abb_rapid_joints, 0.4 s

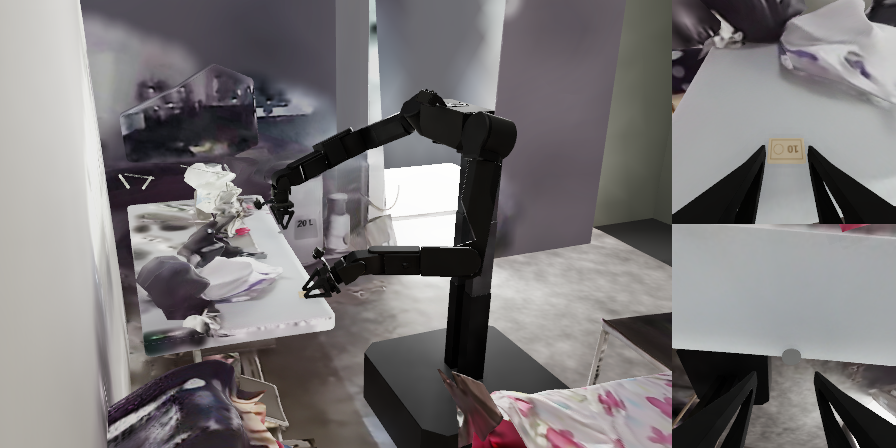R joints -48 50 64 -69 -72 -14 74, 473 -395 38, 0 0 -100, 5 -100 0, 57. L joints 17 -14 -35 79 23 19 -24, 533 126 12, 87 -15 -47, -17 -98 0, 42. Camera 972 1636 798, -31 -89 -34, -94 33 0
T_ROB_R: MoveAbsJ [-48.1,49.7,64.2,-69.3,-72.4,-13.7,73.5], vmax, fine, tool0;
T_ROB_R: g_MoveTo 56.8;
T_ROB_L: MoveAbsJ [17.3,-14.0,-34.8,78.9,22.6,19.0,-24.0], vmax, fine, tool0;
T_ROB_L: g_MoveTo 42.1;

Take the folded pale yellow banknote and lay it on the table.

T_ROB_R: g_MoveTo 56.3;
T_ROB_L: MoveAbsJ [17.3,-14.0,-34.8,78.8,22.7,19.0,-24.0], vmax, fine, tool0;
T_ROB_L: g_MoveTo 60.2;
